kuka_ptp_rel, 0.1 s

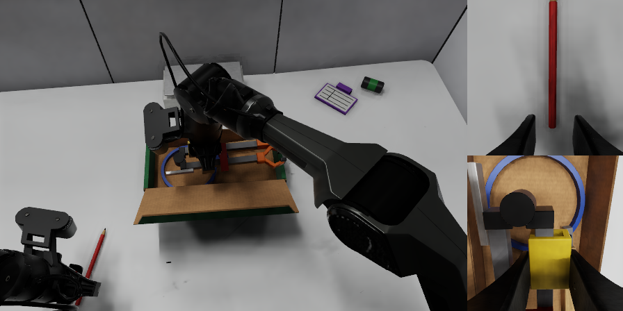R joints 39 131 -117 -6 65 -51, 411 11 100, 23 11 -97, 97 3 24, 27. L joints -16 75 -23 3 32 -8, 196 233 61, 19 -5 -98, -26 -97 0, 27. Camera 12 -8 677, 54 -6 -84, -10 -99 0

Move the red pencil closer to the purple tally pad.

R: PTP_REL {A1 0.01, A2 -0.19, A3 0.45, A4 0.01, A5 -0.18, A6 0.21}
R: GRIP(16.2)
L: PTP_REL {A1 0.20, A2 0.04, A3 0.02, A4 -0.15, A5 -0.36, A6 0.30}
L: GRIP(25.9)
